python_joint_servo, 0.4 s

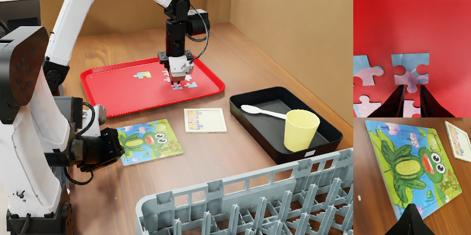R joints 73 82 10 32 29 -21, 154 4 36, 63 51 -58, 77 -34 54, 0. L joints 12 121 83 -52 0 105, 377 319 17, -1 0 -100, -100 7 1, 17. Camera 101 -631 570, 23 78 -58, 96 -28 0
right.servo_j([1.281, 1.434, 0.176, 0.553, 0.506, -0.365])
right.gripper.move(0.000)
left.servo_j([0.204, 2.104, 1.441, -0.914, -0.008, 1.834])
left.gripper.move(0.017)

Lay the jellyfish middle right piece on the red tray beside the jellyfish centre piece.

right.servo_j([1.281, 1.457, 0.185, 0.552, 0.506, -0.365])
left.servo_j([0.203, 1.971, 1.438, -0.911, -0.011, 1.834])
left.gripper.move(0.018)
